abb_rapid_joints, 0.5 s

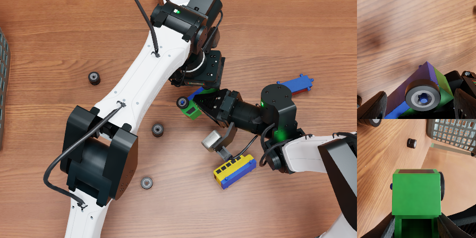R joints 19 106 31 52 -40 -113, 349 -14 108, 47 84 -26, -1 30 95, 32. L joints -29 126 116 -72 16 -19, 375 -22 144, -2 -30 -95, -24 -92 30, 55. Camera 24 60 916, 33 -3 -94, -4 -100 2
T_ROB_R: MoveAbsJ [18.5,105.8,31.4,51.8,-39.7,-113.5], vmax, fine, tool0;
T_ROB_R: g_MoveTo 31.5;
T_ROB_L: MoveAbsJ [-28.8,126.3,115.9,-71.8,15.5,-18.7], vmax, fine, tool0;
T_ROB_L: g_MoveTo 55.4;

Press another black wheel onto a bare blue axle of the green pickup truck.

T_ROB_R: MoveAbsJ [18.4,106.0,31.3,52.1,-38.8,-112.7], vmax, fine, tool0;
T_ROB_R: g_MoveTo 0.0;
T_ROB_L: MoveAbsJ [-24.9,119.3,114.7,-78.7,14.2,-11.9], vmax, fine, tool0;
T_ROB_L: g_MoveTo 56.0;
